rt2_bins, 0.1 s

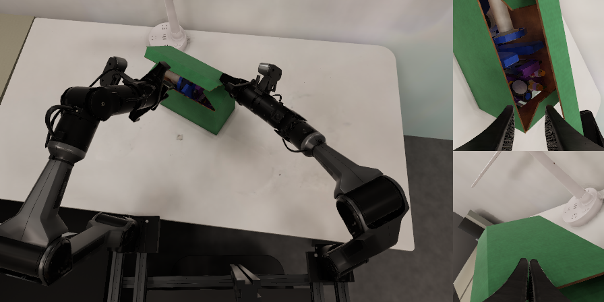R 410 53 243, 61 78 -16, 38 -46 -80, 0. L 339 197 276, 63 -31 -71, 51 -52 69, 23. Camera -23 2 878, 34 4 -94, 12 -99 0

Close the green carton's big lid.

0 122 121 130 132 132 129 173 126 126 130 120 132 138 194
